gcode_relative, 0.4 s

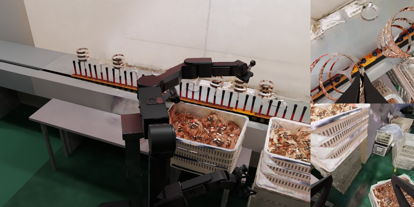R 557 -239 279, 93 -3 -36, -3 -100 0, 99. L 784 434 457, 50 26 -83, 46 -89 0, 5. Base. Camera -42 -1136 1425, 12 82 -56, 99 -14 0

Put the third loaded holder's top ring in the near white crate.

T2 G91 G1 X-2.2 Y-1.7 Z21.2 A-1.0 B0.9 C0.0 S0.0
